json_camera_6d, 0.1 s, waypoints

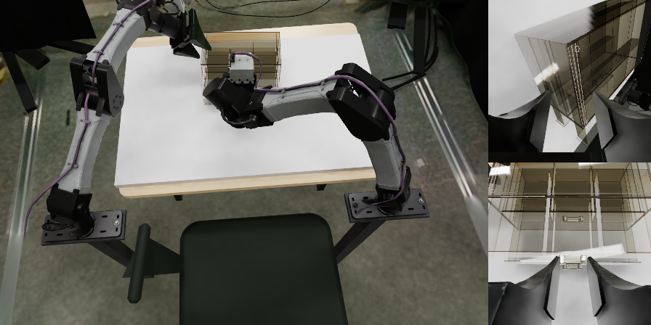R -10 -205 1031, 1 -66 75, 100 0 -1, 35. L -129 -343 1096, 74 10 67, 67 -17 -72, 55. Camera 921, -1 -45 -89
{"right": {"position": [-0.010, -0.205, 1.031], "rotation": [-0.012, -0.749, -0.662, 1.000, -0.004, -0.014], "gripper": 0.035}, "left": {"position": [-0.129, -0.343, 1.096], "rotation": [-0.042, -0.980, 0.193, 0.673, -0.170, -0.720], "gripper": 0.055}}

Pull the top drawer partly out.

{"right": {"position": [-0.006, -0.206, 1.031], "rotation": [-0.032, -0.755, -0.655, 0.999, -0.022, -0.023], "gripper": 0.024}, "left": {"position": [-0.135, -0.321, 1.116], "rotation": [-0.017, -0.967, 0.253, 0.715, -0.188, -0.673], "gripper": 0.054}}
